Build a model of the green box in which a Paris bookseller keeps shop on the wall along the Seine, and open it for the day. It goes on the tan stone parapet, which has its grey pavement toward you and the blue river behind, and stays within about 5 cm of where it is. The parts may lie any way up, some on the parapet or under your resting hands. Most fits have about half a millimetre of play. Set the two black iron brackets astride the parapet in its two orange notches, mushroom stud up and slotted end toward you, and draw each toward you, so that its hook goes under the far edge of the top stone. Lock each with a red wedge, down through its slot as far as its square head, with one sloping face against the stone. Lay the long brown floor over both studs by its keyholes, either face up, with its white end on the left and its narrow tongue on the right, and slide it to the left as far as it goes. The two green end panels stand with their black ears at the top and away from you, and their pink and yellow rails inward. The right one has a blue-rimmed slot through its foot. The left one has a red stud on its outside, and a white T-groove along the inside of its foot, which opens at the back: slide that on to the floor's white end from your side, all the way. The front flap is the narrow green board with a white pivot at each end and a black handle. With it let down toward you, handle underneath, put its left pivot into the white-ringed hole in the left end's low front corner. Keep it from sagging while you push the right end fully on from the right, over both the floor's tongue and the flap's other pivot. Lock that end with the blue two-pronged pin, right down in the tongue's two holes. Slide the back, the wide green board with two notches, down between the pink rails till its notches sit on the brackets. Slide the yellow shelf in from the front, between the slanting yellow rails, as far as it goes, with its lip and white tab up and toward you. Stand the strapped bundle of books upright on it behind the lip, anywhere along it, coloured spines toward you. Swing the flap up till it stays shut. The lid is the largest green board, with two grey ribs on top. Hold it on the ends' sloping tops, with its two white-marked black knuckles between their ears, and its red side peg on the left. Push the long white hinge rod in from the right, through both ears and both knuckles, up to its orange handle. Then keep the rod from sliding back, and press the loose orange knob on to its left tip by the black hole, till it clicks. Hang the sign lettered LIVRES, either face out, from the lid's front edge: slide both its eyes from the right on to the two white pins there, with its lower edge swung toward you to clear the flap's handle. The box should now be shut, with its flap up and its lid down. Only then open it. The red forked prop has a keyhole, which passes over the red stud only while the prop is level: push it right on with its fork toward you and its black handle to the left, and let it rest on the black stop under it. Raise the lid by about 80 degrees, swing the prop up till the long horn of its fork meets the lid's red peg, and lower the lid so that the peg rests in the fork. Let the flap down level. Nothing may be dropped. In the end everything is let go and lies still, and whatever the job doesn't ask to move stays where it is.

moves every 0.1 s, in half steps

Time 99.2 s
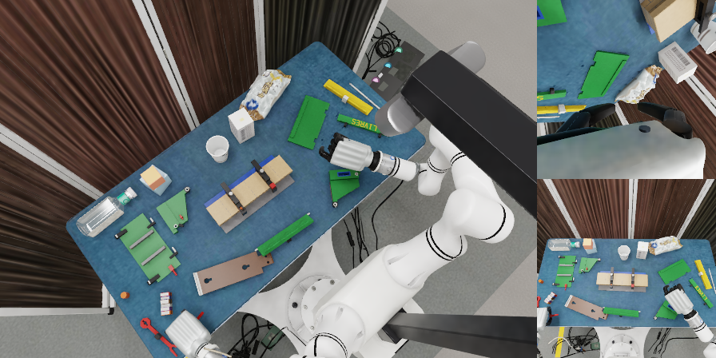C570 R549758367454568557413454484026e620703349 L450787240495599514424488564014e535718171

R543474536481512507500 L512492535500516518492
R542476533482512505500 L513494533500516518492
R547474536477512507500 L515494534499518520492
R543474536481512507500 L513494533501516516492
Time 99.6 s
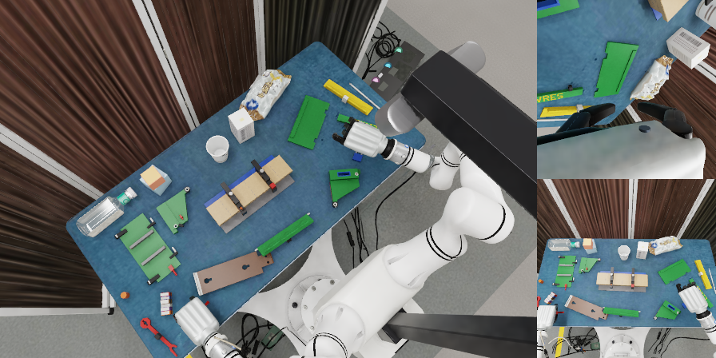C570 R558752374455574550414449499026e626696350 L453785248484598515435478573014e541722178

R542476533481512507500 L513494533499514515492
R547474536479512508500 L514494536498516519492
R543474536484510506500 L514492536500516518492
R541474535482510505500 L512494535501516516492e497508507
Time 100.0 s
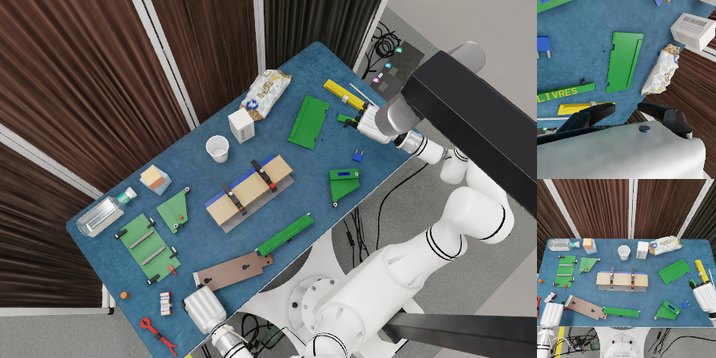C570 R566747381455579542417445513026e630689350 L455783255473595516448471580014e543725182

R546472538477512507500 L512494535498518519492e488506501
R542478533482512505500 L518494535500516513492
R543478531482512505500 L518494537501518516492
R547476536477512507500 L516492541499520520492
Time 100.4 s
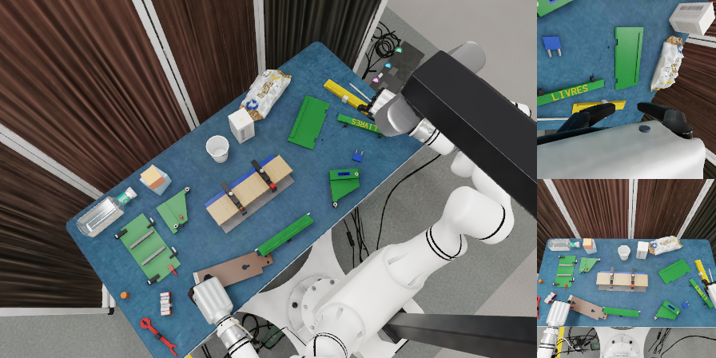C570 R575742387454582533422444528026e634681349 L458782263463591520463466587014e542727183

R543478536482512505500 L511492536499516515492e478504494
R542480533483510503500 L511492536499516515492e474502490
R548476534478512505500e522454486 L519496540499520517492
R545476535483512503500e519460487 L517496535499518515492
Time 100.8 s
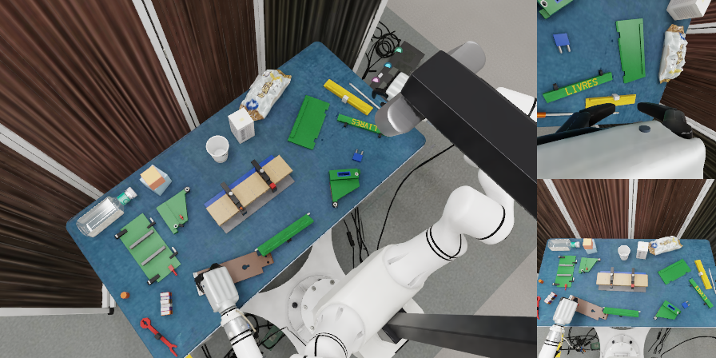C570 R584737394453584525427446542026e637673348 L461780270455586524479464591014e537728183

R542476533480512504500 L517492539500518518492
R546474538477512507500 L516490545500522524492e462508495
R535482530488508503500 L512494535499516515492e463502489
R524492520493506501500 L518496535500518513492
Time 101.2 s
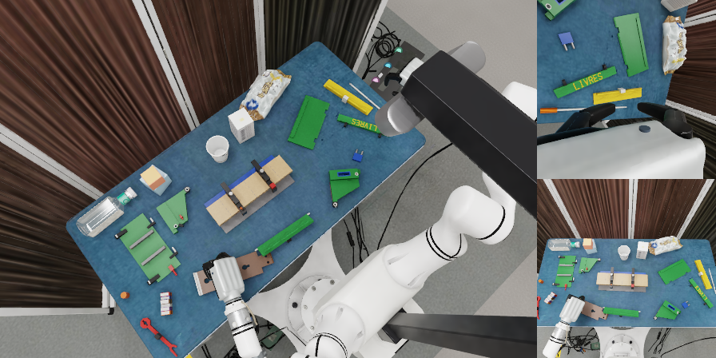C570 R591733400451585518432449553026e639666346 L464778278447579530496462592014e531730183

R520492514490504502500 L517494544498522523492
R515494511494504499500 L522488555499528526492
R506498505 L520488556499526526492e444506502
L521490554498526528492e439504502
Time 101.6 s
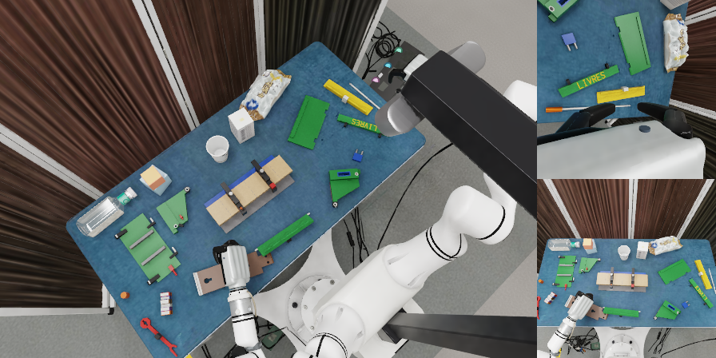C570 R594732402451586516433451556026e639665345 L468776289439569539519465592014e523732184

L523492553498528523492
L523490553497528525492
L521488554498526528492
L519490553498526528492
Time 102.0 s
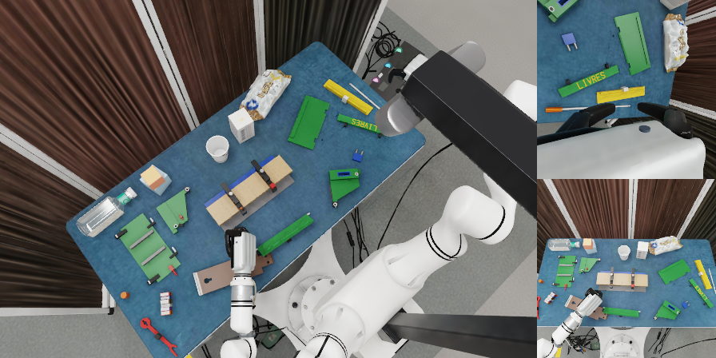C570 R594732402451586516433451556026e639665345 L473773300436558550542472586014e512733187

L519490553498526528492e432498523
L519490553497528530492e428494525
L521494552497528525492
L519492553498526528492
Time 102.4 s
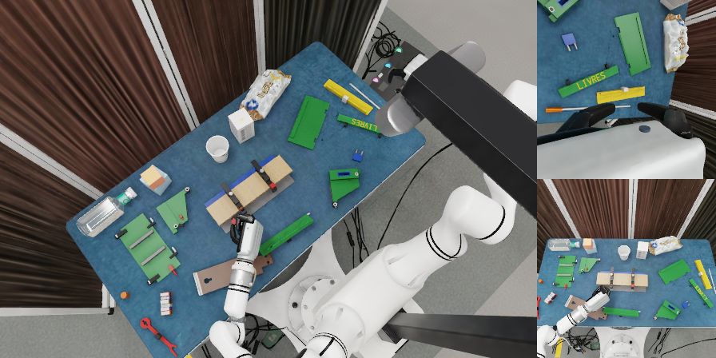C570 R594732402451586516433451556026e639665345 L477771311437546562563483576014e499732193

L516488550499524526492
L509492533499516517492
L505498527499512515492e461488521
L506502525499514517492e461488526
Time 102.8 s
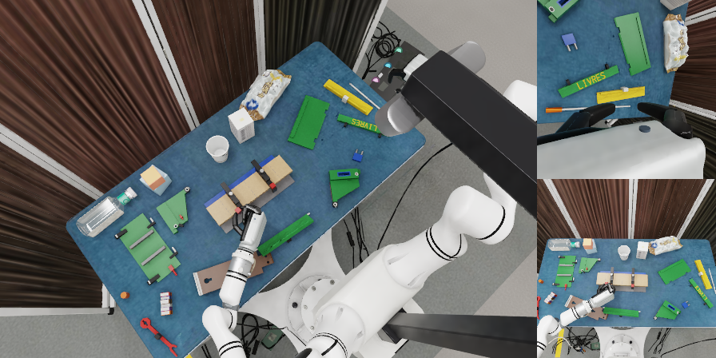C570 R594732402451586516433451556026e639665345 L479769318439539569572492569014e492731198

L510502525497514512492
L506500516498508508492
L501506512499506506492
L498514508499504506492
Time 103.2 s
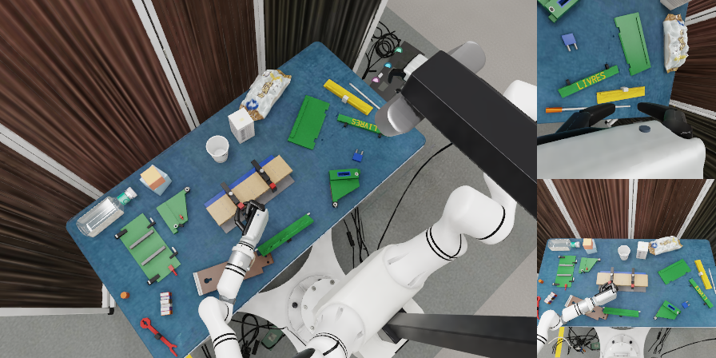C570 R594732402451586516433451556026e639665345 L481770322442536573577497563014e487730202

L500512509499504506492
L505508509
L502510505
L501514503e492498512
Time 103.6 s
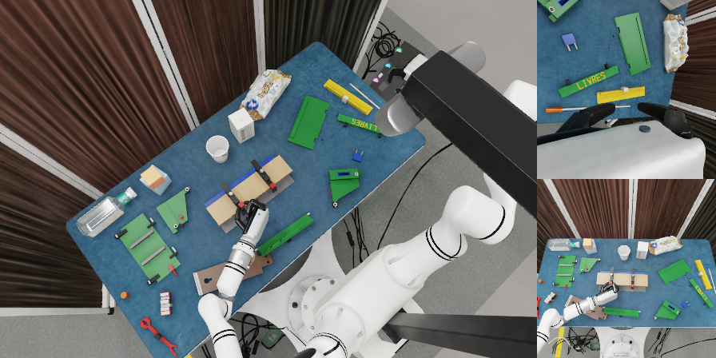C570 R594732402451586516433451556026e639665345 L481772323442534574579500562014e487730205

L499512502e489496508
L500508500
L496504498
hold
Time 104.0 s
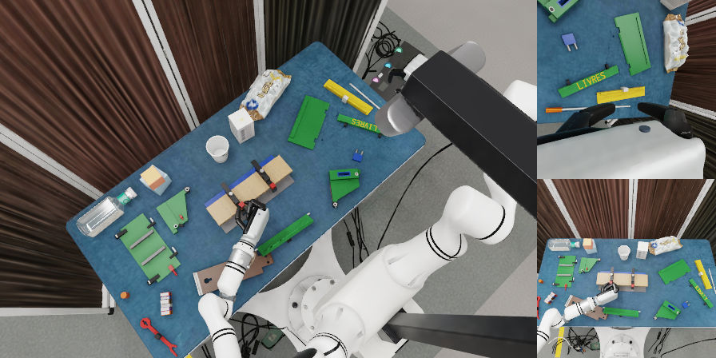C570 R594732402451586516433451556026e639665345 L481773324442535574579499562014e486730206

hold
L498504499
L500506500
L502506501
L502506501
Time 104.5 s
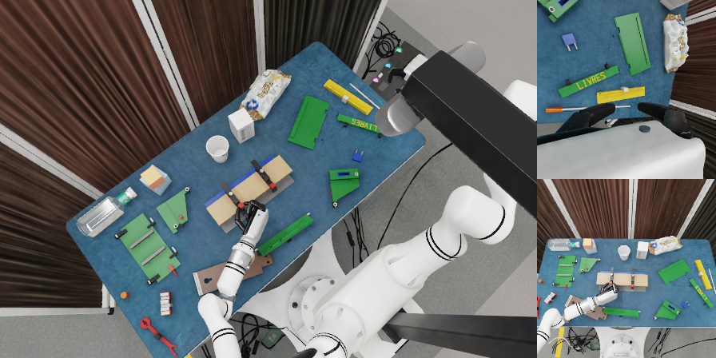C570 R594732402451586516433451556026e639665345 L481775323442535574579500562014e486730206

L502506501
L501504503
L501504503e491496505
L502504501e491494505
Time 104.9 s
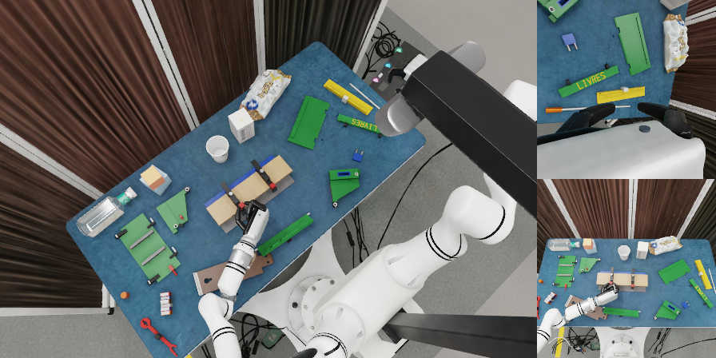C570 R594732402451586516433451556026e639665345 L481775324442534574579500562014e485730207

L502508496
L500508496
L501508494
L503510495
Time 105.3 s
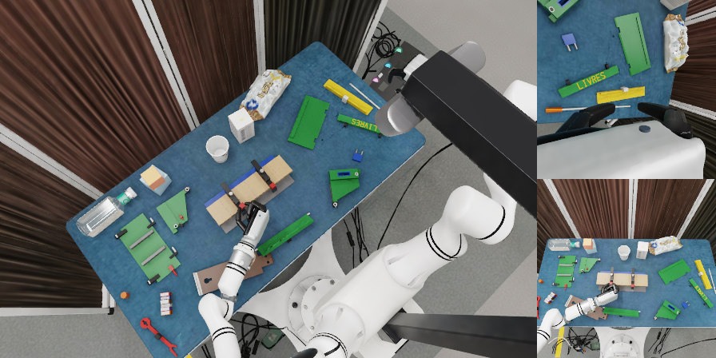C570 R594732402451586516433451556026e639665345 L482775323442534574579499562014e485729207

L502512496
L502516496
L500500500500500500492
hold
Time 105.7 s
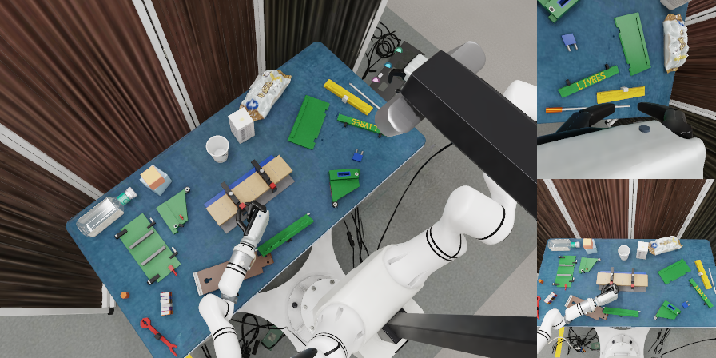C570 R594732402451586516433451556026e639665345 L482775323442534574579498562014e485730207

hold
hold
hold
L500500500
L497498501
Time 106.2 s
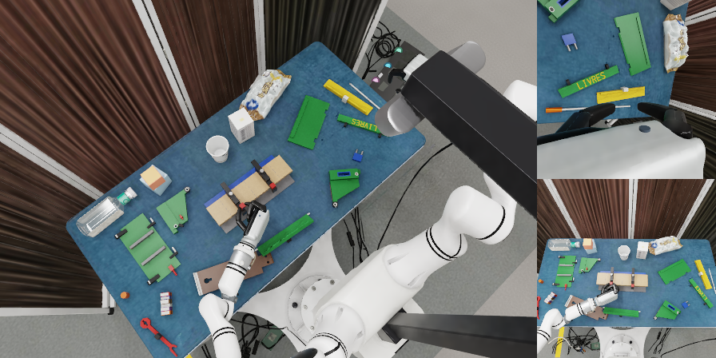C570 R594732402451586516433451556026e639665345 L482775323442534574579499562014e485730207

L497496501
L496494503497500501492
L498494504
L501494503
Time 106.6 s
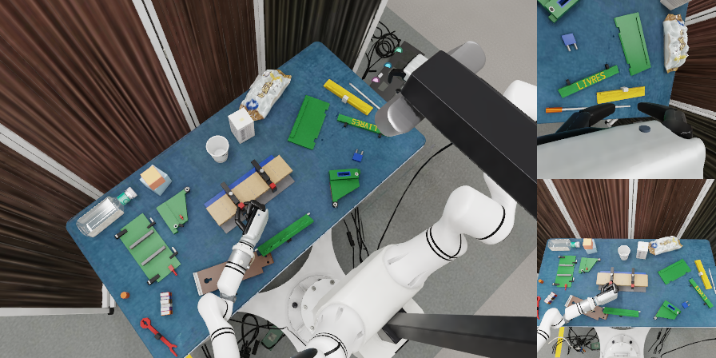C570 R594732402451586516433451556026e639665345 L481775323442535574579500562014e484729206

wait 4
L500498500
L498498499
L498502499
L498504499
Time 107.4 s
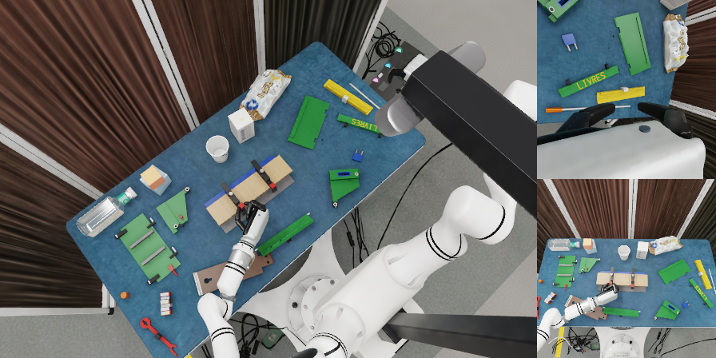C570 R594732402451586516433451556026e639665345 L481775323442535574579501562014e484729206

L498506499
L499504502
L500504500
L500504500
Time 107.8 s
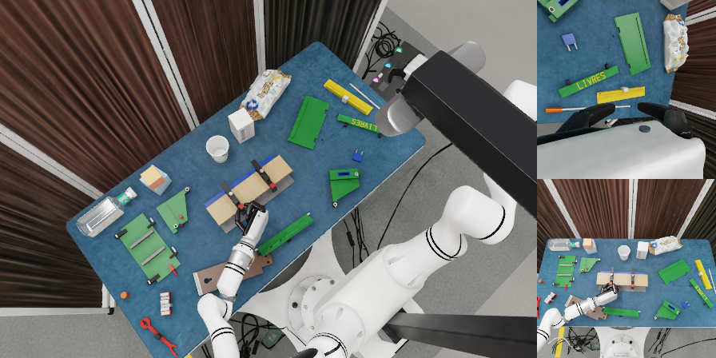C570 R594732402451586516433451556026e639665345 L481776323442535574579501561014e484729207

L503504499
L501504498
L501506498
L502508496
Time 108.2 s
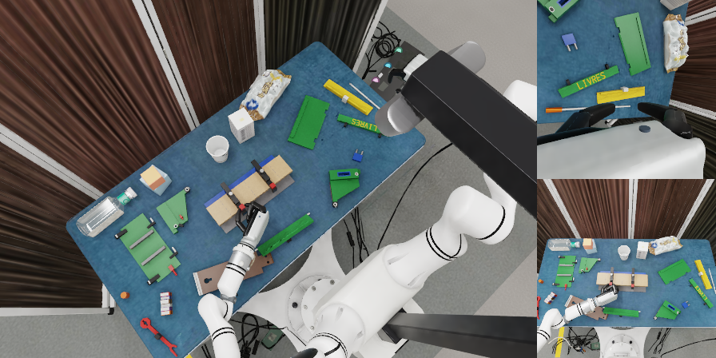C570 R594732402451586516433451556026e639665345 L481777323442534574579501561014e485729207

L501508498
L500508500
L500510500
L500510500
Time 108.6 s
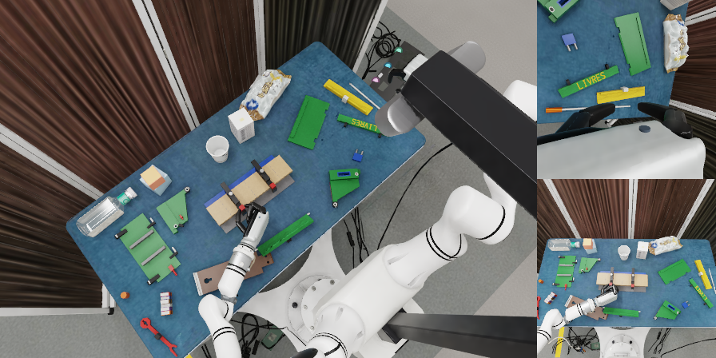C570 R594732402451586516433451556026e639665345 L481778323442534574579500562014e486730208

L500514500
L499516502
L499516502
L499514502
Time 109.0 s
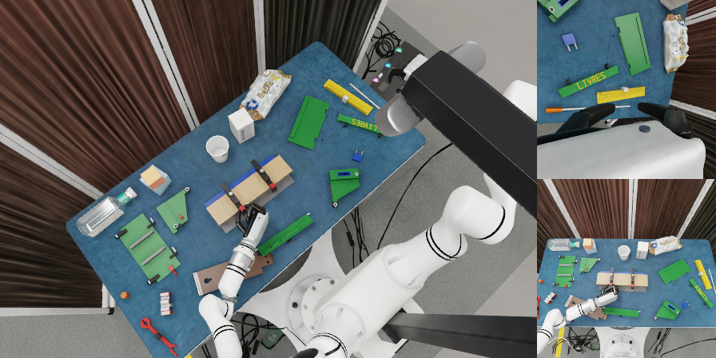C570 R594732402451586516433451556027e639665345 L481781323442534574579500562014e486731210

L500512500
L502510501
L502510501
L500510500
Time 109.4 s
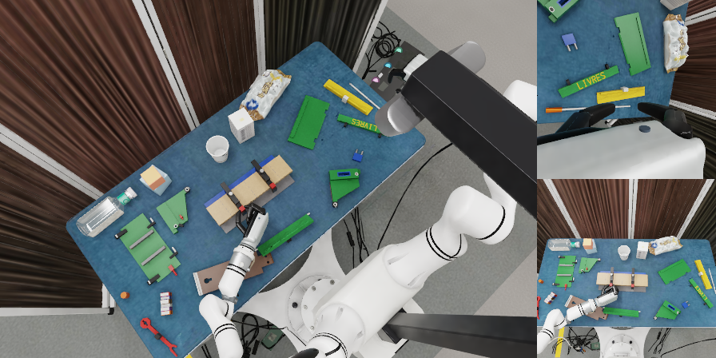C570 R594732402451586516433451556027e639665345 L481783323442534574579500562014e487731211

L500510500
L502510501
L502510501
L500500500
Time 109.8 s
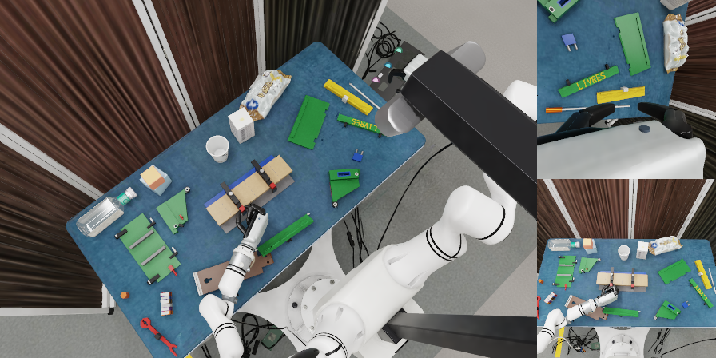C570 R594732402451586516433451556027e639665345 L481783323442534574579500562014e487732212

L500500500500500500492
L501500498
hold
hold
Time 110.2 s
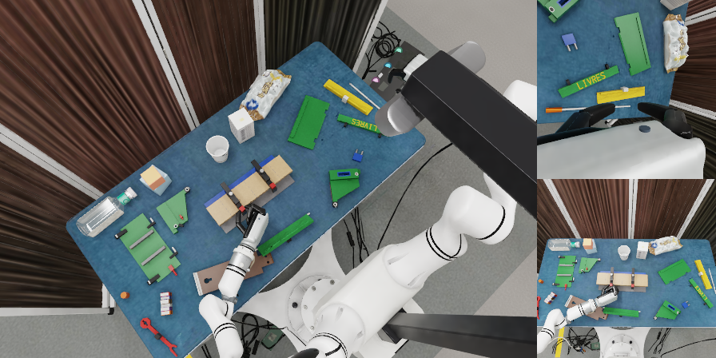C570 R594732402451586516433451556027e639665345 L481783323442534574579500561014e487732212

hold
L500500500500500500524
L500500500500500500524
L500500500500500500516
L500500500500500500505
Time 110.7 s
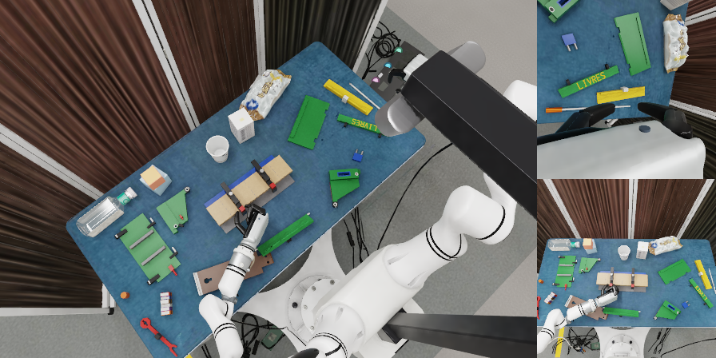C570 R594732402451586516433451556027e639665345 L481783323442534574579500561025e487732211

hold
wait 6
L505498494
L508496488
L516492476499498497508
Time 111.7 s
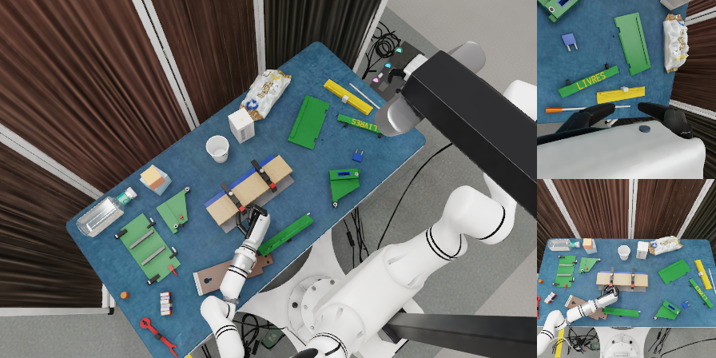C570 R594732402451586516433451556027e639665345 L482782322442534575579499561025e488732210

L516488466497496496508
L511484463496492489513
L502484463493486483511
L495484464492482476514
